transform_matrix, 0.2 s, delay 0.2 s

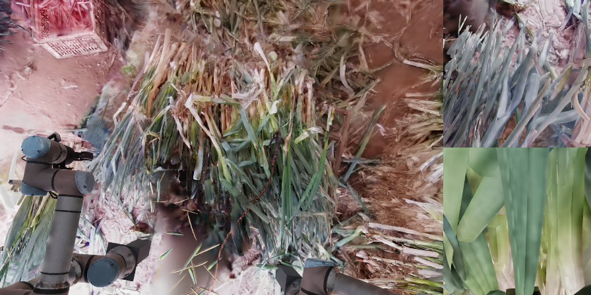R 119 -1189 619, 12 22 -97, -99 -1 -12, 13. L 451 631 720, -1 0 -100, -26 97 1, 88. Camera 405 5 1937, 16 3 -99, 17 -99 0
right matrix: 0.042 -0.992 0.116 0.119 -0.975 -0.015 0.222 -1.189 -0.218 -0.123 -0.968 0.619; gripper: 0.013
left matrix: -0.966 -0.258 -0.009 0.451 -0.258 0.966 0.004 0.631 0.008 0.006 -1.000 0.720; gripper: 0.088

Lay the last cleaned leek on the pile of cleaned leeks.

right matrix: 0.041 -0.993 0.115 0.119 -0.974 -0.014 0.226 -1.188 -0.223 -0.121 -0.967 0.614; gripper: 0.037
left matrix: -0.966 -0.258 -0.008 0.451 -0.258 0.966 0.003 0.631 0.007 0.005 -1.000 0.720; gripper: 0.087
